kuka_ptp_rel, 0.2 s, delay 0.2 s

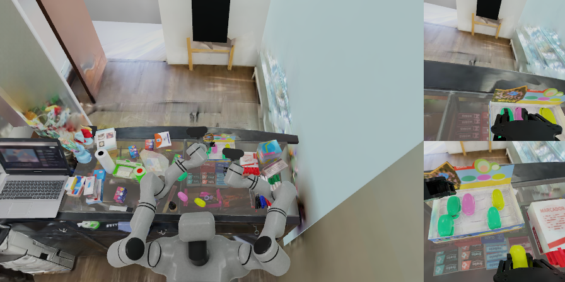R joints 61 88 -115 -98 -137 -99 251, 456 -150 25, 50 -6 -87, -11 -99 0, 30. L joints -88 -108 100 49 150 73 -234, 589 -23 74, 64 -15 -75, 0 -98 19, 30. Camera -145 -20 1156, 57 -2 -82, 1 -100 3

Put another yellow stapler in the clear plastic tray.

R: PTP_REL {A1 3.21, A2 -1.99, A3 2.72, A4 2.92, A5 2.82, A6 -0.95, A7 -2.84}
R: GRIP(12.3)
L: PTP_REL {A1 7.23, A2 2.66, A3 -0.01, A4 11.85, A5 -2.43, A6 3.55, A7 1.99}
L: GRIP(29.6)
